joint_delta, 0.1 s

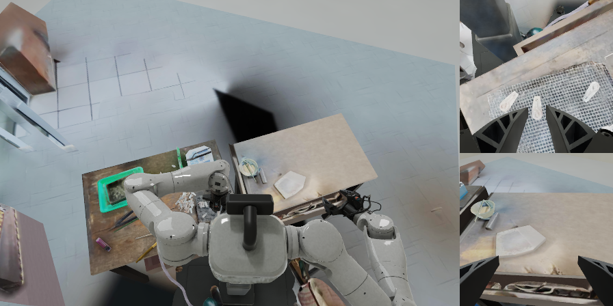R joints 4 50 -32 -122 51 8 34, 258 -395 195, 74 35 -57, 41 -91 -3, 89. L joints 31 -49 0 -109 16 -28 -86, 231 105 59, -30 3 -95, 13 99 -1, 30. Camera -191 49 1347, 50 1 -87, 2 -100 0

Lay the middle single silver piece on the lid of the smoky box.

L501501501504504500504491
